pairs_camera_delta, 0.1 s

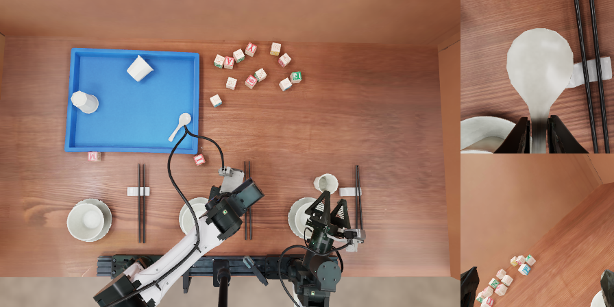R 284 127 739, 35 -94 8, 71 31 63, 91. L -8 125 837, 1 -9 100, 97 23 1, 13. Camera 940, 3 -8 -100

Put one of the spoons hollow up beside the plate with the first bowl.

R: position x=+0 y=+0 z=+0 rotation rx=+0.1 ry=+0.0 rz=+0.1 | L: position x=-4 y=+31 z=+7 rotation rx=+0.2 ry=-2.0 rz=-5.4 grip=-13
